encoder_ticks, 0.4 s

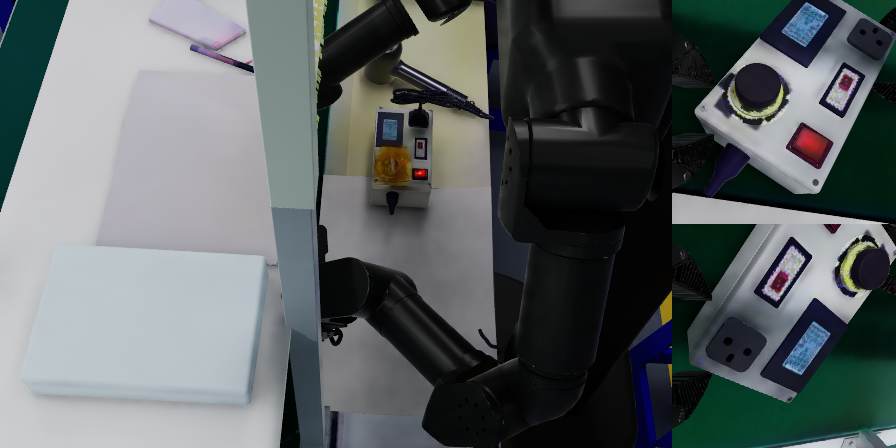R joints -24 -20 44 -61 31 -4 37, 465 -46 47, 30 53 -79, 92 8 39, 59. L joints -5 33 -50 -102 -29 44 -28, 361 130 47, 41 -22 -88, -91 -19 -37, 38. Camera 212 715 1347, 4 -52 -85, -100 -7 0
1774,1825,2550,1354,2397,1999,2473,59,1996,2429,1482,887,1714,2547,1727,38

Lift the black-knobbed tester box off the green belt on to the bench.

1784,1801,2578,1272,2359,2024,2492,57,1990,2433,1481,827,1704,2570,1715,36
